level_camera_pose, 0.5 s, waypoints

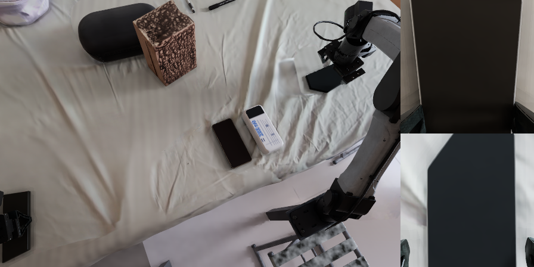R 468 670 488, 23 96 13, 48 1 -88, 97. L -516 683 -9, -2 97 23, 96 -5 28, 72. Camera 708, 0 94 35, 100 0 0
R617668372523596513548501412097 L371671248498597523596495528072

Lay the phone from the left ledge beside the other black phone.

R617672371522597512548500413098 L369660248494597524596499529031
